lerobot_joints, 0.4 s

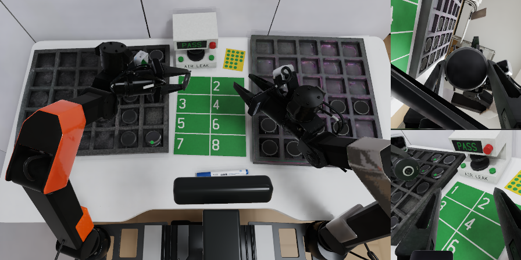R joints 30 97 -36 -52 9 14, 367 -97 174, 76 62 -18, 55 -78 -30, 56. L joints -19 110 -66 -19 -53 -80, 384 56 165, 23 -93 -28, 30 -20 93, 46. Camera 9 25 790, 35 1 -94, -2 -100 -2
{"right_j1.pos": 30.4, "right_j2.pos": 96.6, "right_j3.pos": -36.2, "right_j4.pos": -51.5, "right_j5.pos": 8.8, "right_j6.pos": 14.0, "right_grip.pos": 55, "left_j1.pos": -18.6, "left_j2.pos": 109.6, "left_j3.pos": -66.2, "left_j4.pos": -18.7, "left_j5.pos": -53.3, "left_j6.pos": -79.7, "left_grip.pos": 45}

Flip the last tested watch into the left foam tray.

{"right_j1.pos": 7.4, "right_j2.pos": 83.9, "right_j3.pos": -41.4, "right_j4.pos": -4.7, "right_j5.pos": 16.3, "right_j6.pos": -17.8, "right_grip.pos": 55, "left_j1.pos": -19.1, "left_j2.pos": 101.0, "left_j3.pos": -59.8, "left_j4.pos": -0.2, "left_j5.pos": -31.9, "left_j6.pos": -27.7, "left_grip.pos": 33}
